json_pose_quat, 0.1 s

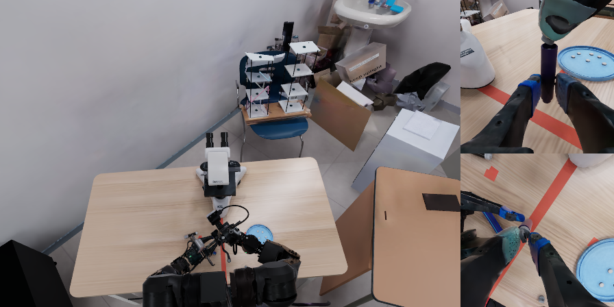R 265 2 128, 33 23 -91, 55 -84 -1, 11. L 263 11 79, 54 -84 0, -84 -54 0, 13. Camera -114 -37 1285, 56 -3 -83, -9 -100 -2
{"right": {"position": [0.265, 0.002, 0.128], "rotation": [0.063, -0.938, -0.278, -0.197], "gripper": 0.011}, "left": {"position": [0.263, 0.011, 0.079], "rotation": [0.340, 0.621, -0.339, 0.620], "gripper": 0.013}}

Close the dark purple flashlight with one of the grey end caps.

{"right": {"position": [0.265, 0.002, 0.124], "rotation": [0.063, -0.939, -0.275, -0.199], "gripper": 0.000}, "left": {"gripper": 0.000}}
